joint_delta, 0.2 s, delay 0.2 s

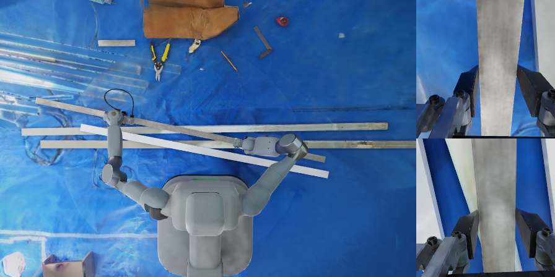R joints 14 50 -120 100 63 -28 8, 247 -254 57, 0 1 -100, 98 -21 0, 38. L joints 39 -42 7 -52 38 -18 62, 408 506 52, 0 0 -100, -98 21 0, 38. Camera 387 -6 2408, -5 -1 -100, -1 -100 1

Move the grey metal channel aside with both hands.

R557522459443469547410462 L499493489471489549526462
